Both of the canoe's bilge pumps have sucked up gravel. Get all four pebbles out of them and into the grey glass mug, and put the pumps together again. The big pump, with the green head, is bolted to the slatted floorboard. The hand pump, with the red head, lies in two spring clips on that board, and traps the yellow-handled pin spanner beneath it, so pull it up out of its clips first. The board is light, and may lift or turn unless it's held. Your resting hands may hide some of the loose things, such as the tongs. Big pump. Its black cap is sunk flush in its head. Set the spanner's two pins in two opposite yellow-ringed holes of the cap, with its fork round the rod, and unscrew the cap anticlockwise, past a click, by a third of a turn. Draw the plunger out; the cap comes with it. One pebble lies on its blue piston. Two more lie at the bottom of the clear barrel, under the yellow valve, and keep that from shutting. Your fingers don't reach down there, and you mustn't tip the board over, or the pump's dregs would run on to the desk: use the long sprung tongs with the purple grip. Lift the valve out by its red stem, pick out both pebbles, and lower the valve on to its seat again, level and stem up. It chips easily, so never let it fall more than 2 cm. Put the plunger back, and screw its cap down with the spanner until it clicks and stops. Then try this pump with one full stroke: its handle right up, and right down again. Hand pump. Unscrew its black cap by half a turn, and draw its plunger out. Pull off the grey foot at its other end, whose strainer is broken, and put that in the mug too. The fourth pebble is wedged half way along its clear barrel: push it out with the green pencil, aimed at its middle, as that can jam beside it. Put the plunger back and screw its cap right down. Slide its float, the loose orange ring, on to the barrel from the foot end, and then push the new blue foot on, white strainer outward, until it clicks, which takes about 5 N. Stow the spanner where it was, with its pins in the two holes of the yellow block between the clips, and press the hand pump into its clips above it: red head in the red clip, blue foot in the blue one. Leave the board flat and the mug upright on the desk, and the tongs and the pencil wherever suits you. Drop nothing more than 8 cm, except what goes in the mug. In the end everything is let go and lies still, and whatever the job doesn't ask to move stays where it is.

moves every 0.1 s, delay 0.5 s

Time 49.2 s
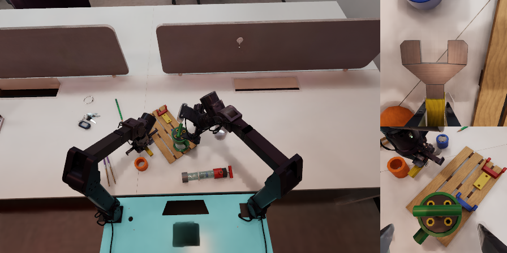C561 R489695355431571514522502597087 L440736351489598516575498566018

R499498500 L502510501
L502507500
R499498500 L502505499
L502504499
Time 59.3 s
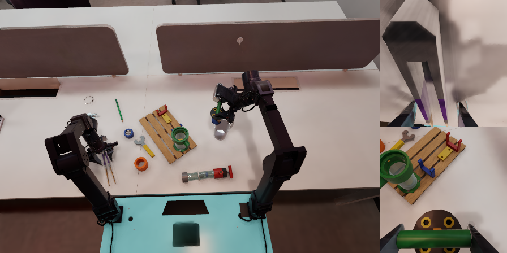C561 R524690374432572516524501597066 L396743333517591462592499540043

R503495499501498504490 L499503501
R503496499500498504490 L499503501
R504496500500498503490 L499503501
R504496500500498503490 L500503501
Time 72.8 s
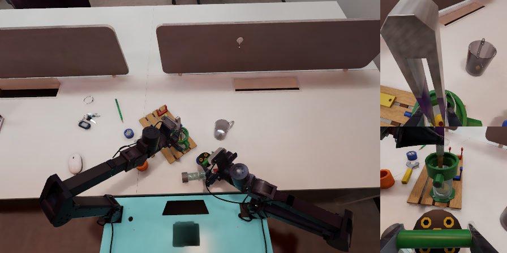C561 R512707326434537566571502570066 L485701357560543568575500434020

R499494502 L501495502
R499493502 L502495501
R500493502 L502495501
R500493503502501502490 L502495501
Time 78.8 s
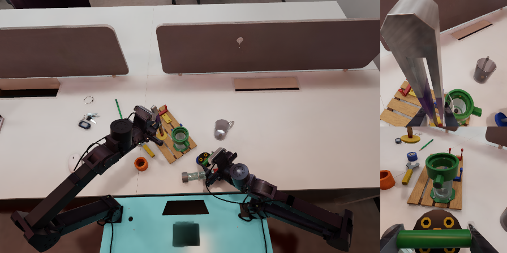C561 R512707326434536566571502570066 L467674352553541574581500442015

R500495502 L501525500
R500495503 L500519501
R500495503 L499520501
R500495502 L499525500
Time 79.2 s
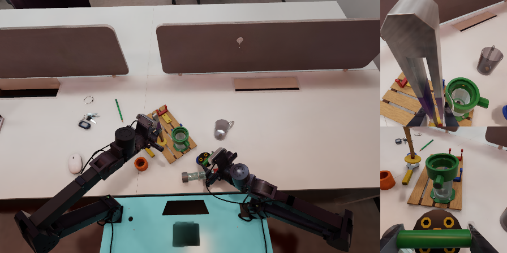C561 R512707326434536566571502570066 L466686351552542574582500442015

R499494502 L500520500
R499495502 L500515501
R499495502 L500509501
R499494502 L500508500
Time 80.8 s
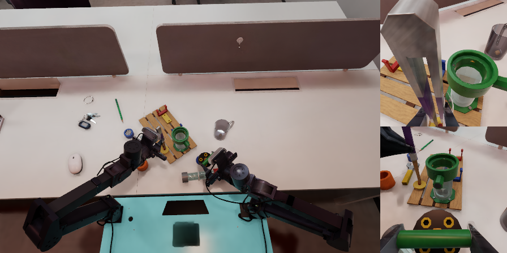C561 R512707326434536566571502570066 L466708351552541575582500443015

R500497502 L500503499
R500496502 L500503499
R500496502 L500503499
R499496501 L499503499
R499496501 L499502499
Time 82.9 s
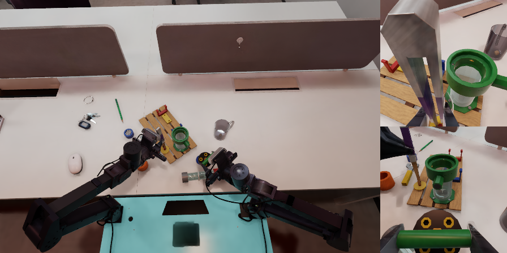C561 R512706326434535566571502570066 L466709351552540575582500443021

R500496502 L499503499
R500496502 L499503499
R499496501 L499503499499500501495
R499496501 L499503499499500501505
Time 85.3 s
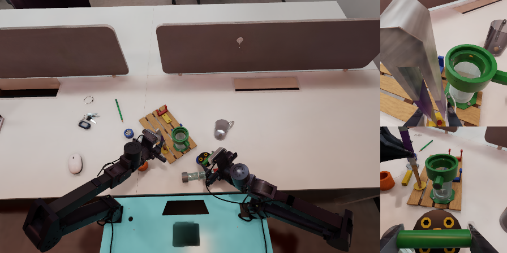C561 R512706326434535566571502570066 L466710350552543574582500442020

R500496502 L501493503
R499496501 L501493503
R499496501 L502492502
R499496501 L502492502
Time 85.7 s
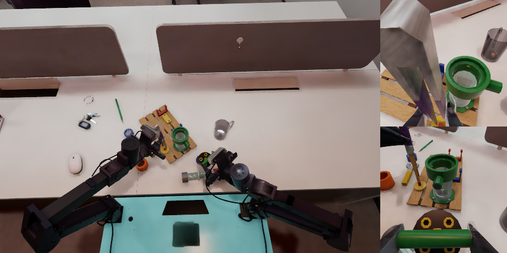C561 R512706326434535566571502570066 L465703350552543573582500442020

R499496501 L501492503
R499496501 L501492503
R500496501 L501493503
R500496502 L501492503
R500496502 L502492502
R499496501 L502492502
R499496501 L501492503
R499496501 L504473504
R499496501 L507454504502501499500
R499496501 L509443505502502499500
R500496501 L510447503500502501500
R500496502 L519457504499504502500
R500496502 L526462506500505502500
R499496501 L531482508500505501500
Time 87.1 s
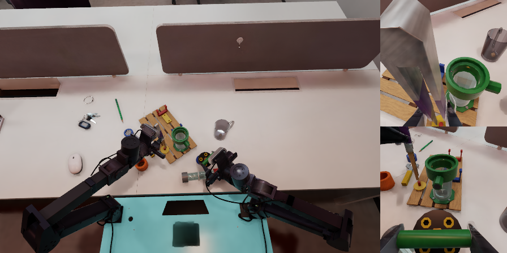C561 R512706326434535566571502570066 L466698351552543573581500442020

R499496501 L534496509501505500500
R499496501 L531502510501504500500
R499496501 L518494508503502498500
R500496502 L507487505504500496500
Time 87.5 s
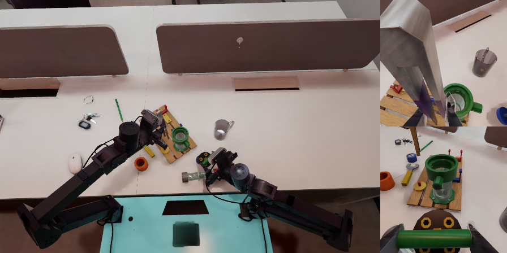C561 R512706326434535566571502570066 L472680353555544571579501438020

R500496502 L503500504504499496500
R499496501 L502514503503499497500
R499496501 L502524503502499498500
R499496501 L502522504503499497500
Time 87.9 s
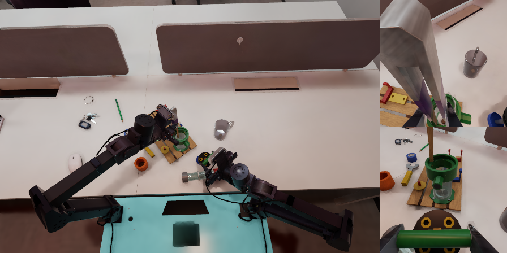C561 R512706326434535566571502570066 L484681355558549565574502433020

R499496501 L503521505504499496500
R500496501 L503520504504500496500
R500496502 L503510504503500496500
R500496502 L503505504503500496500
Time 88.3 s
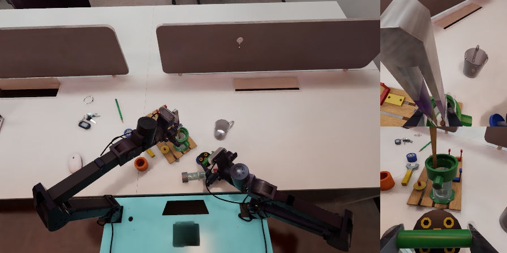C561 R512706326434535566571502570066 L484687355558549565574502433020

R499496501 L504505504503500496500
R499496501 L503508503503500497500
R499496501 L503505503503500497500
R499496501 L503499504503500497500
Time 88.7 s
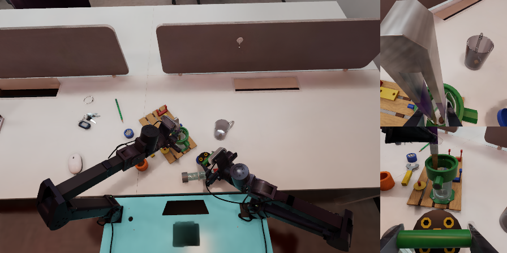C561 R512706326434535566571502570066 L484700355558549565574502433020

R500496501 L503498504503500497500
R500496502 L503499503503500497500
R500496502 L503500503502500497500
R499496501 L503500503502500497500
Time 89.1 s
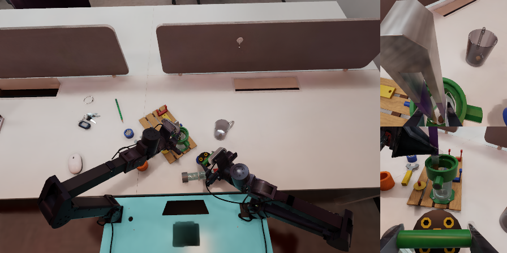C561 R512706326434535566571502570066 L484704355558548565574502433020

R499496501 L503499503502500497500
R499496501 L503497503502500497500
R499496501 L503495503502500497500
R500496502 L502495502502500498500
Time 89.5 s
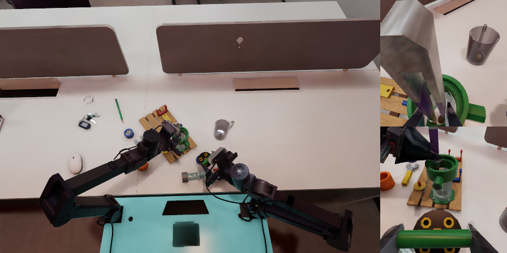C561 R512706326434535566571502570066 L484707355558548566574502433020

R500496502 L502495502
R499496501 L502495502
R499496501 L502495502
R499496501 L502495502
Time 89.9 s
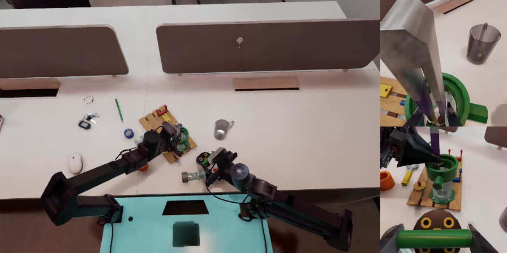C561 R512706326434535566571502570066 L484709355559547566574502433020

R499496501 L502495502
R500496502 L502495502
R500496502 L501496501
R499496501 L501497500
R499496501 L501498501
R499496501 L500498501
R499496501 L500498501
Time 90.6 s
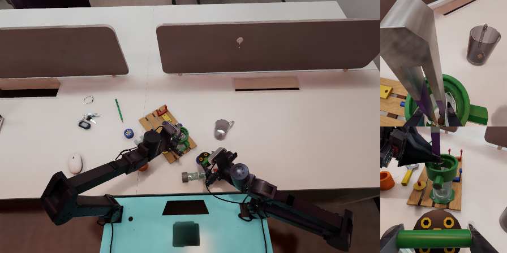C561 R512706326434535566571502570066 L484708356559546566574502433020

R500496501 L501498500
R500496502 L501498500
R500496502 L500498501
R499496501 L500498501
R499496501 L501498500
R499496501 L501498500
R499496501 L500501501
R499496501 L501504501
R500496501 L501506501
R500496502 L501506501
R500496502 L501502501
R499496501
R499496501 L501498500
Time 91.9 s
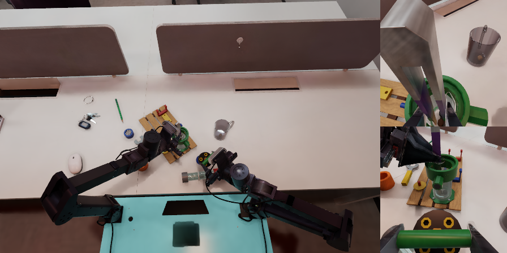C561 R512706326434535566571502570066 L484709356559546566574502433020

R500496501
R499496501 L501498501500500499480
R499496501 L500499501500499499480
R500496502 L501498501500500499484
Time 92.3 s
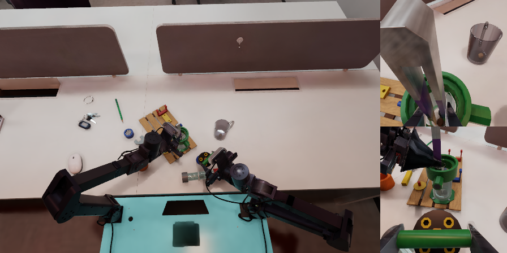C561 R512706326434535566571502570066 L485711356559546567574502433020

R500496502 L501498501500500499484
R499496501 L501498500500500499484
R499496501 L500490500
R499496501 L500481500
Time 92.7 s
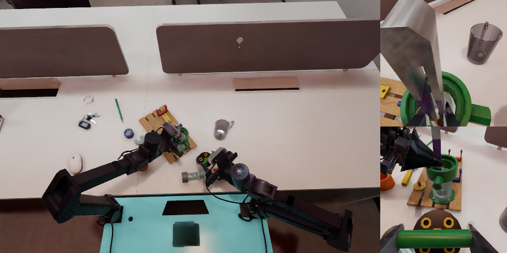C561 R512706326434535566571502570066 L485711356559546567574502433017

R499496501 L500475500
R500496501 L500475500
R500496502 L499486499
R500496502 L499494499
R499496501
R499496501 L500497500
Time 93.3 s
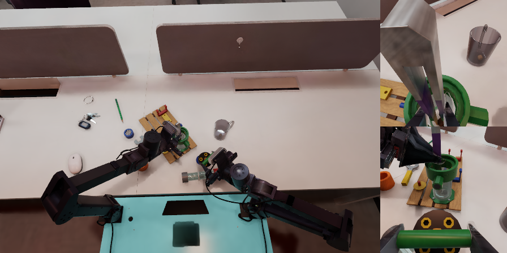C561 R512706326434535566571502570066 L485707356559545567574502433017

R499496501 L501496500
R499496501 L501497500
R500496501 L500497501
R500496502 L500497501
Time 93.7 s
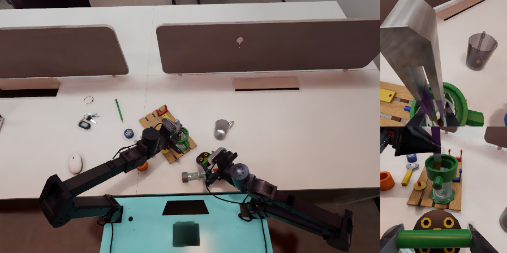C561 R512706326434535566571502570066 L484703356559546566574502433017

R500496502 L500497501
R499496501 L500497500
R499496501 L501497500
R499496501 L501497500
R499496501 L500497501
R499496501 L500480501
R500496501 L501463501
R500496502 L501452502
R500496502 L500456501
R499496501 L504457500
R499496501 L507454501
R499496501 L519470505499502501490
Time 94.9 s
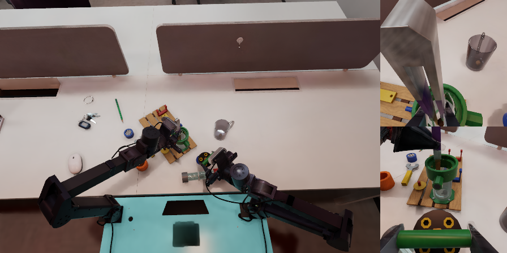C561 R512706326434535566571502570066 L485699356559546566574502433017

R499496501 L528489509498503501490
R499496501 L533499509498504502490
R500496501 L534500510499504501490
R500496502 L535501510500504499490
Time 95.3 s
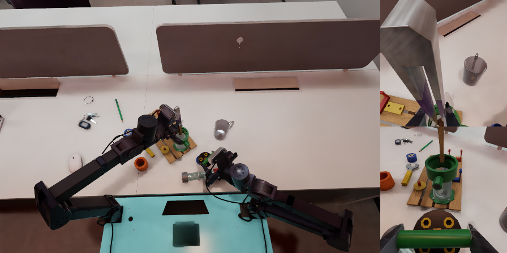C561 R512706326434535566571502570066 L486679357560544567574501432017

R500496502 L535506511500503499490
R499496501 L536507510501503498490
R499496501 L536507511501503498490
R499496501 L535507511501503498490
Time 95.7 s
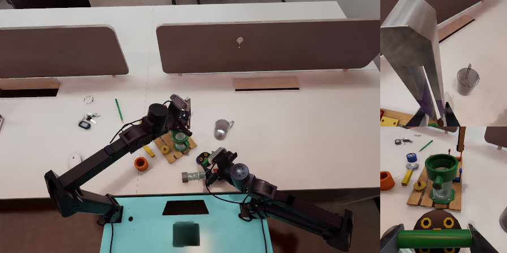C561 R512706326434535566571502570066 L497674361562546564571501429017

R499496501 L535507511501503498490
R500496501 L536505510501503498490
R500496502 L534505509501503498490
R500496501 L522501506501502498490
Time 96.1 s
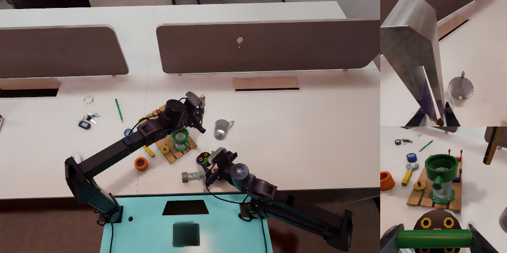C561 R512706326434535566571502570066 L510678366565546560568501426017

R499496501 L518499505
R499496501 L518496506501501498490
R500497501 L518498505
R500496502 L514501504500501500490
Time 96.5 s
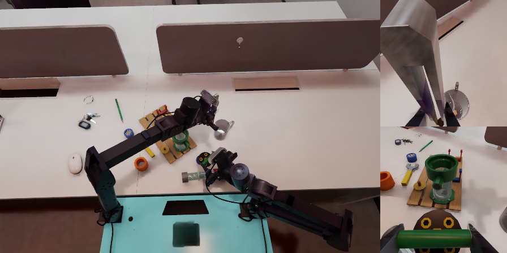C561 R512706326434535566571502570066 L523683371567546558565501424017

R500496502 L510500502
R499496501 L508500502500501500490
R499496501 L508499502
R499496501 L508500502
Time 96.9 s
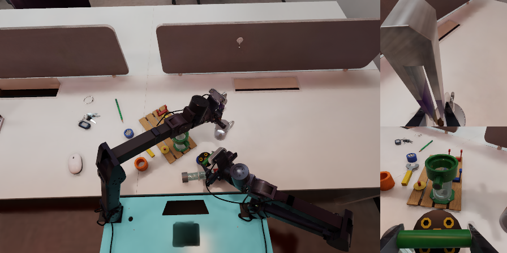C561 R512706326434535566571502570066 L531684373569545557564501423017

R499496501 L508500501500501499490
R500496501 L507499500
R500496502 L505498500
R500496502 L503497499
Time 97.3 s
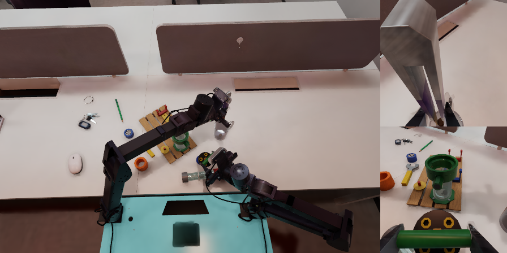C561 R512706326434535566571502570066 L535685375569545556563501422017

R499496501 L501497499
R499496501 L501497500
R499496501 L501497500
R499496501 L501498499
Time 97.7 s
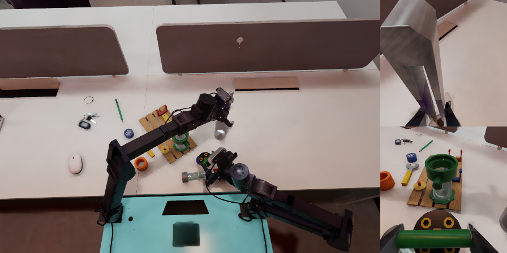C561 R512706326434535566571502570066 L537685376570545556563501422017

R499496501 L501498499
R500496502 L501498499
R500496502 L501498499
R499496501 L501498500
R499496501 L501498500
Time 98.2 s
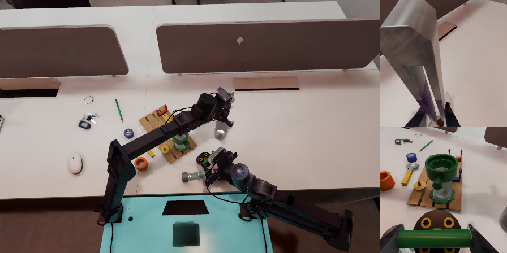C561 R512706326434535566571502570066 L538685376570545556562500422017

R499496501 L500498499
R499496501 L500498499
R500496501 L501512499
R500496502 L501527499
R500496502 L501534499
R499496501 L502530500
R499496501 L502529502501501497490
R499496501 L502532502
R499496501 L502527501
R499496501 L502521501
R500496501 L502512501
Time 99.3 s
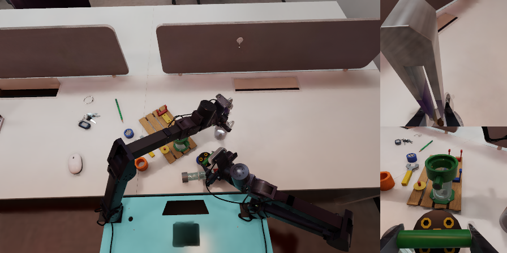C561 R512706326434535566571502570066 L537697375569547555562500422017

R500496502 L502508501
R500496502 L501503501501500499508
R499496501
R499496501
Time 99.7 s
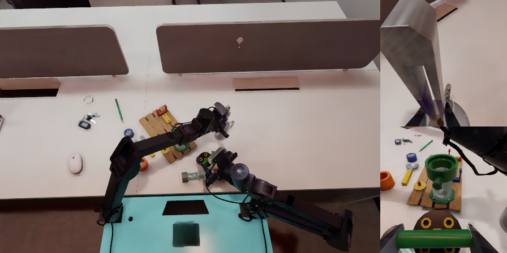C561 R512706326434535566571502570066 L537710375570546555562500421017

R499496501
R499496501
R500496502 L500500500501500499514
R500496502
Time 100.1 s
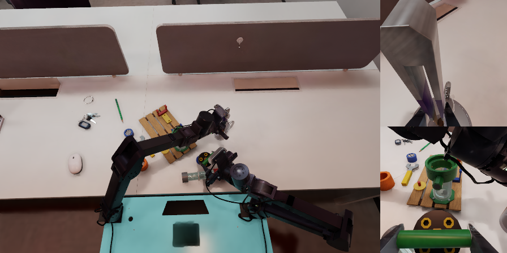C561 R512706326434535566571502570066 L538713375570545555562500421017

R499496501 L500499500500500500494
R499496501 L500499500500500500488
R500496501 L500500500500500500492
R499496501
R499496501
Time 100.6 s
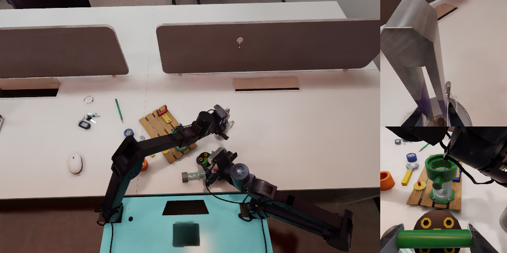C561 R512706326434535566571502570066 L538713375570544555562500421026

R500496502
R500496502 L500499500500500500495
R499496501 L500499500500500500505
R499496501
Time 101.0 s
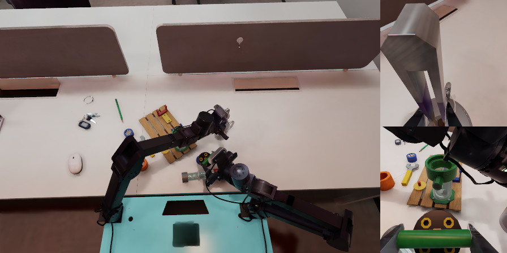C561 R512706326434535566571502570066 L538713375571544556562500421019

R500496501
R500496501
R500496501 L500500500500500500514
R500497502
R500497502 L500500500500500500496
